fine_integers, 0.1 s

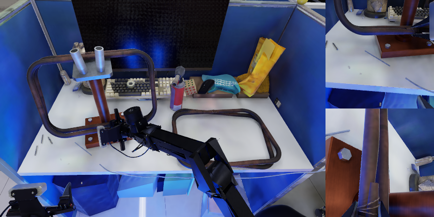R 499 174 90, 42 80 -42, 59 10 80, 19. L 247 292 138, 97 -2 -25, 0 -100 5, 88. Camera -3 2 719, 69 -8 -72, -8 -100 4
49857,17394,9001,-12419,-23291,-16897,1925,24714,29187,13825,24519,480,18914,8780

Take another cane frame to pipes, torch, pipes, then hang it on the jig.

49798,17380,8917,-12509,-23202,-16854,0,24716,29188,13840,24519,477,18919,8780
